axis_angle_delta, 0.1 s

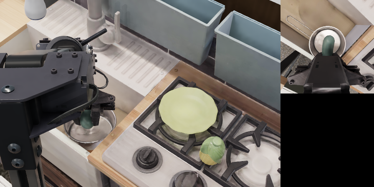R 245 199 15, 0 1 -100, 60 -80 0, 23. Camera -18 -122 594, 49 38 -79, 61 -79 0

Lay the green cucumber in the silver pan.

position: 0.0 0.0 -1.3; rotation: -0.08 0.41 0.91 0.7; gripper: 1.1
